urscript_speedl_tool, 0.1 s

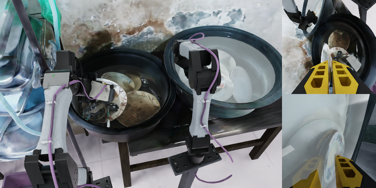R 304 819 823, 74 67 8, 67 -74 3, 22. L -132 649 582, 57 67 48, -17 66 -73, 4. Camera 945, 0 76 65, 100 0 0

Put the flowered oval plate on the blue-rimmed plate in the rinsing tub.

speedl(in_tool([0.008, 0.000, -0.012, 0.02, 0.05, 0.04]), a=5) # right
rq_move(196) # right
speedl(in_tool([0.000, 0.000, 0.000, 0.00, 0.00, 0.00]), a=5) # left
rq_move(255) # left
